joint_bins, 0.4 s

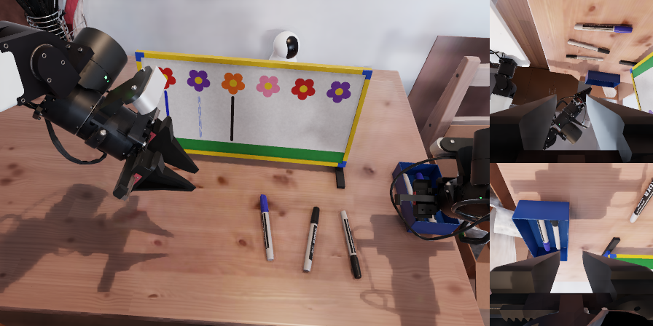R joints -5 84 47 -19 -2 -6, 356 -320 97, 56 2 -83, -2 100 0, 29. L joints -20 94 82 -61 47 60, 287 72 217, -6 -75 -65, 99 3 -13, 33. Camera 2 -11 586, 65 1 -76, 5 -100 3

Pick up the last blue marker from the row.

164 115 114 136 144 151 111 126 133 134 123 128 131 98
